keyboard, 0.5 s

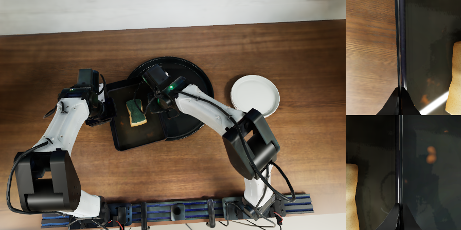R -52 839 364, -23 93 28, 95 16 26, 3. L -224 837 314, 11 98 16, 95 -15 28, 3. Camera 929, 0 93 36, 100 0 0

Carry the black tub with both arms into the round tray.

R> d45 f4 w32 x3 L> d45 f3 w32 x3
